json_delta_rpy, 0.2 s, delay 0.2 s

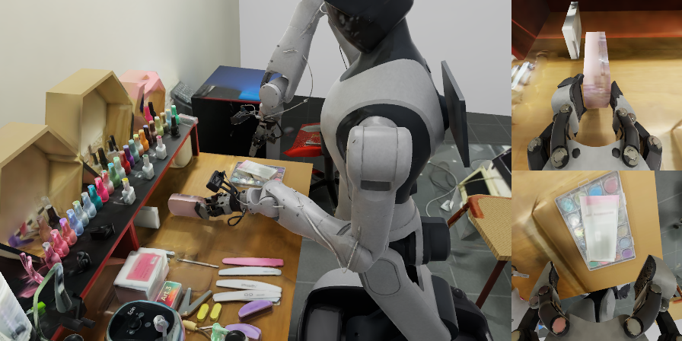R 352 -198 138, 25 -7 -97, -32 -95 -1, 109. L 489 64 62, 96 5 -27, 5 -100 0, 33. Camera 88 950 890, 19 -79 -58, -97 -23 0

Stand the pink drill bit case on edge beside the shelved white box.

{"right": {"position": {"x": 5.7, "y": -3.8, "z": -15.1}, "rotation": {"roll": -0.5, "pitch": -0.1, "yaw": 0.0}, "grip": 0.81}, "left": {"position": {"x": 28.9, "y": 3.6, "z": -1.9}, "grip": 0.00}}
